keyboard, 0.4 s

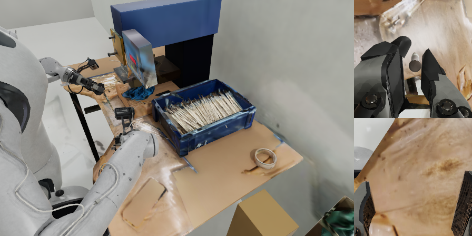R -203 641 622, -38 57 73, 92 17 34, 63. L -364 596 894, 91 36 -20, 13 -72 -68, 7. Camera 751, 0 66 75, 100 0 0

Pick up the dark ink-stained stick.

R> d3 r2 w1 e1 j5 L> a11 w21 i2 q2 x7
